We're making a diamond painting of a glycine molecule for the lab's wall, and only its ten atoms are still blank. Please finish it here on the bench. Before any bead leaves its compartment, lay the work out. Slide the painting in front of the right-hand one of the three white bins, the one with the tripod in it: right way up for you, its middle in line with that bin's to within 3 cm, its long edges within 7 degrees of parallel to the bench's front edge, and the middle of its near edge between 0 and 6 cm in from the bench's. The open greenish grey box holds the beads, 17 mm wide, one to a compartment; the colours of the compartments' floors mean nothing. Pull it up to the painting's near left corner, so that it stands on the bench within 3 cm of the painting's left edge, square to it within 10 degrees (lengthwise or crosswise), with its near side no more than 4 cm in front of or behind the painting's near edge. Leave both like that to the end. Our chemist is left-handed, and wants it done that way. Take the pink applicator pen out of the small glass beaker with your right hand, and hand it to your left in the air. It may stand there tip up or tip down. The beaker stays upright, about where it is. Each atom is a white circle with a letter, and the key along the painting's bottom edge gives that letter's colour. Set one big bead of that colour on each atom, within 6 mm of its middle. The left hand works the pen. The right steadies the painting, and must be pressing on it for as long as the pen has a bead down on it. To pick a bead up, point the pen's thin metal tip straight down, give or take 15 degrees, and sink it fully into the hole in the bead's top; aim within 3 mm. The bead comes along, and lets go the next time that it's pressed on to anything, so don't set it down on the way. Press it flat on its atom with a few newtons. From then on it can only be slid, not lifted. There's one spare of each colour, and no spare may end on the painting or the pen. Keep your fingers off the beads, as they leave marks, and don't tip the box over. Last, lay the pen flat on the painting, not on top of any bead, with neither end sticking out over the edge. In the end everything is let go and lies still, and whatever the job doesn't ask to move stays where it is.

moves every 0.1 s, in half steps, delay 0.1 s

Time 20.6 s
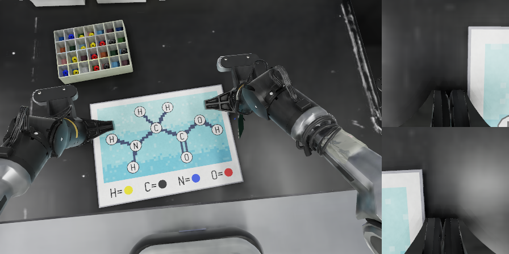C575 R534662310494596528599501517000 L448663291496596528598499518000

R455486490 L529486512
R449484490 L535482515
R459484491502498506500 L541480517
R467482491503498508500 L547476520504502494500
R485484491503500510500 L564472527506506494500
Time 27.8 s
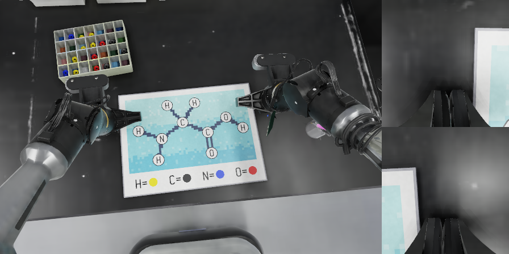C575 R551662311495596528599502512000 L462663297498596529599499513000

R464492497 L536490507
R460490495498498502500 L537488511
R460488495 L539482513
R454484494 L545478513504502496500
R458484493 L547474516506504494500
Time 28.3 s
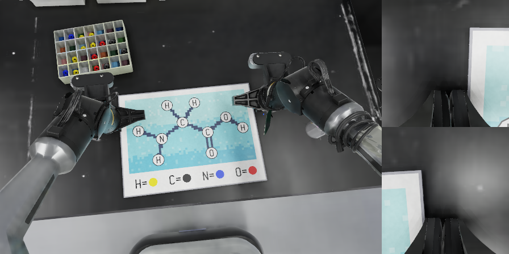C575 R550662311497596527599500511000 L463663297495597525599502513000

R467484491502498506500 L551472516507506492500
R475484490504500506500 L559468519509506493500
R481484487502500506500 L567466521509508493500
R485484485502500506500 L569466521511510491500
R487484485 L571466521511508491500
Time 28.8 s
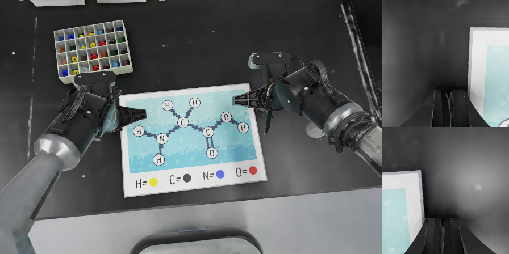C575 R551662311498596527600499510000 L464663297493597523599504513000

R489488487 L557474516511508489500
R491492489 L545480513511506489500
R501496490 L526488506511506491500
R515502489 L510496499511504491500
R523496490 L502490498509504491500
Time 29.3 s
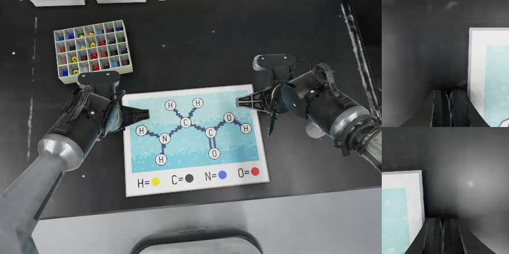C575 R552662310496596529600501510000 L465663298494597525599503511000

R529490490 L494484498505502492500
R531474488494502498500 L490468497
R531458490494502498500 L490452495
R521460492 L494454498
R510462497 L500460502
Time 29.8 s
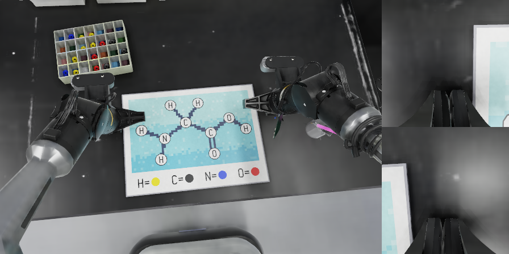C575 R556662309496597526600501509000 L464661297497596526600501509000

R500462504 L506468506
R498462506506498502500 L505472508
R498462506 L507470509
R498464506 L507470509504500496500
R498472506 L505476508
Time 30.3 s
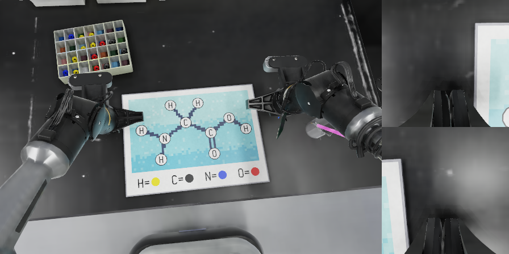C575 R557660308497597525600501510000 L463659296497596526600500509000

R500482506 L504484504
R498488506 L502494502
R498494504
hold
hold
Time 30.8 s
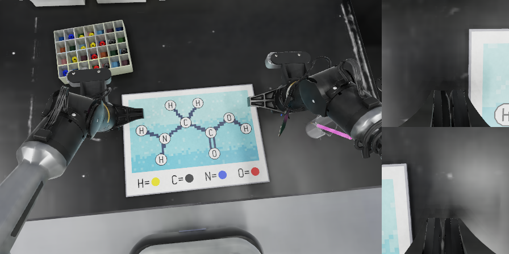C575 R557658309496596527599501510000 L464657297498596527600499509000

hold
R478494502505504512532 L500480500500500500514
R456488503512506525532 L500460500500500500511
R429474509523512542521 L496430504502500500507
R409466509532518553500 L493412510
R411452513538528559500 L473426542504496500500
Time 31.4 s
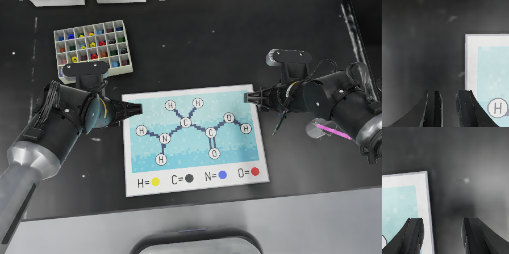C575 R551654310484593534599515505032 L464649298498596528600499509010

R420440518541534561500 L454448573506494500500
R446434518544544558500 L431480595506492500500
R470434520546552554500 L420504602506492502500
R502450506545562544500 L410516599506490502500
R523462494541570537500 L404516595508490503500
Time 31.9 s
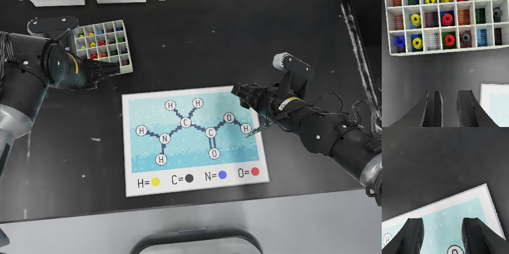C575 R538644311466569563585552489032 L452641315496594533599499514010

R557488468537576521500 L405512583510492503500
R584506448534578507500 L408510573510492503500
R605512434529572488500 L426504554510494503500
R616510429526566478500 L441500542508496503500
R620500427522558470500 L468494524508498501500
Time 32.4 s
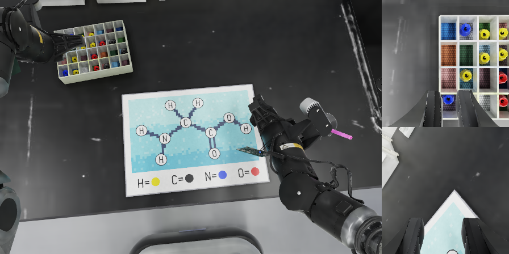C575 R549644301497552585566565463032 L432646331492593536598500522010

R622496425521552463500 L489488513506500500500
R618488425519546459500 L501484508506502500500
R614482425517542457500 L503482508506502500500
R597476435515534457500 L503482508506502500500
R583474444513526459500 L503482508506500500500
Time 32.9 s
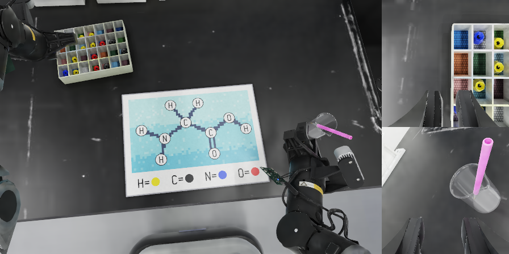C575 R571643286535541584560559446032 L429647332492593536598500522010

R555480466511514467500 L504484506
R533484485508506475500 L504486504
R518488495506500478500 L502488504
R514490497506500480500 L502490504
R514492499506500478500 L502492504
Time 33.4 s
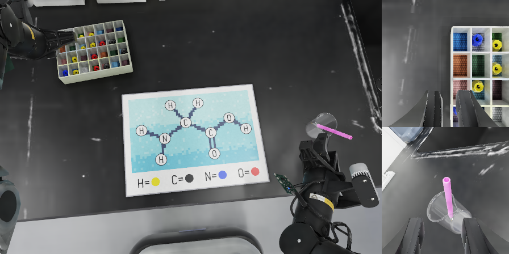C575 R578641281545536581559556442032 L429646332492592537598500522010

R514492499504498478500 L502494502
R512494499503498482500 L502496502
R506496500503498488500
R500496502503498492500
R500496502
